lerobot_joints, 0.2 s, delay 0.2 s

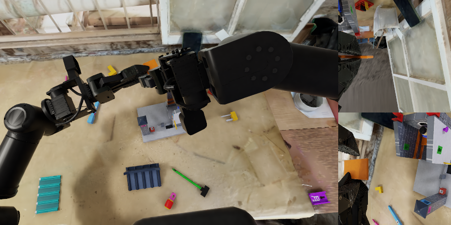R joints -106 -33 85 -110 31 -30 71, 491 32 259, 60 25 -76, -39 92 -1, 50. L joints -34 51 -27 -99 144 43 6, 509 59 256, 40 -92 1, -18 -6 98, 5. Camera 164 16 718, 40 -3 -91, -7 -100 0
{"right_j1.pos": -105.8, "right_j2.pos": -33.1, "right_j3.pos": 84.9, "right_j4.pos": -110.5, "right_j5.pos": 30.9, "right_j6.pos": -29.9, "right_j7.pos": 71.4, "right_grip.pos": 53, "left_j1.pos": -34.3, "left_j2.pos": 50.8, "left_j3.pos": -27.2, "left_j4.pos": -98.6, "left_j5.pos": 143.6, "left_j6.pos": 43.2, "left_j7.pos": 5.9, "left_grip.pos": 5}

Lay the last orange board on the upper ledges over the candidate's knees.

{"right_j1.pos": -106.7, "right_j2.pos": -34.1, "right_j3.pos": 84.0, "right_j4.pos": -112.1, "right_j5.pos": 28.9, "right_j6.pos": -29.7, "right_j7.pos": 72.8, "right_grip.pos": 53, "left_j1.pos": -34.3, "left_j2.pos": 50.8, "left_j3.pos": -27.2, "left_j4.pos": -98.6, "left_j5.pos": 143.6, "left_j6.pos": 43.1, "left_j7.pos": 5.9, "left_grip.pos": 0}
